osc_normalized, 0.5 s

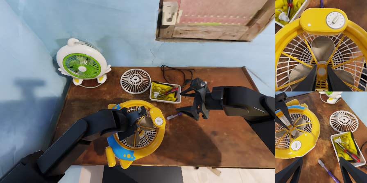R 424 -134 199, 28 71 -65, 93 -37 0, 69. L 358 37 120, 20 -54 -82, -94 -35 0, 18. Base. Camera 219 24 622, 51 2 -86, 1 -100 -1

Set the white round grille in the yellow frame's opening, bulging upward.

[0.182, 0.062, -0.041, -0.020, -0.248, 0.109, -0.39, -0.016, 0.056, 0.105, 0.081, 0.062, -0.015, -0.40, 0.000, 0.000, 0.000]
